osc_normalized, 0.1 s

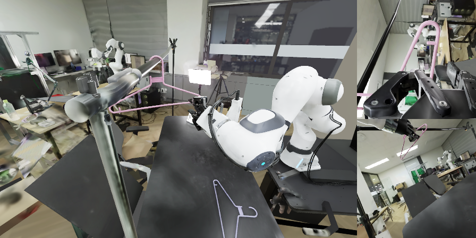R 704 217 569, 46 -89 1, 0 -1 -100, 42. Camera 722 781 817, 6 -87 -48, -100 -6 0

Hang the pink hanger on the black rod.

[-0.042, 0.048, 0.000, 0.000, 0.000, 0.000, 0.05]
